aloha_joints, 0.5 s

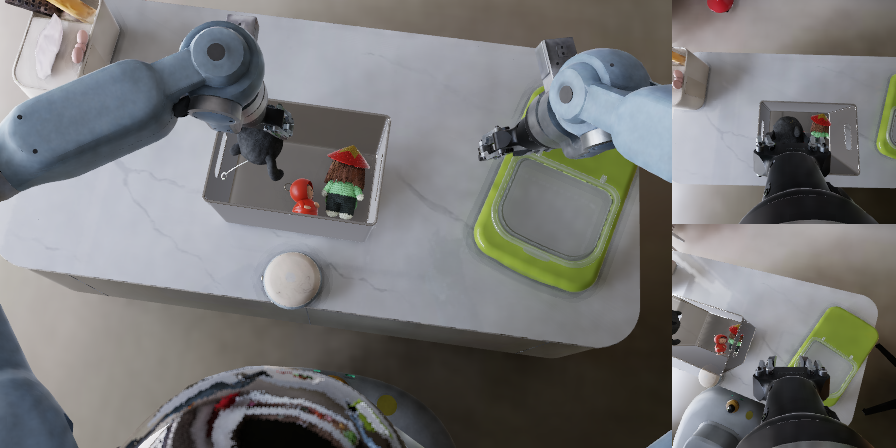R joints 64 52 -118 96 140 -38 16, 515 -216 198, 16 13 -98, 31 -95 -8, 55. L joints -15 -47 49 -100 -153 33 -83, 502 154 190, 20 0 -98, 1 -100 1, 66. Camera 98 -18 1078, 29 4 -96, 14 -99 0
[-0.260, -0.816, 0.860, -1.748, -2.670, 0.574, -1.449, 0.63, 1.114, 0.901, -2.068, 1.684, 2.435, -0.663, 0.276, 0.53]

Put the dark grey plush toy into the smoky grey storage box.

[-0.248, -0.862, 0.993, -1.638, -2.548, 0.560, -1.284, 0.25, 1.114, 0.901, -2.068, 1.684, 2.435, -0.663, 0.276, 0.54]
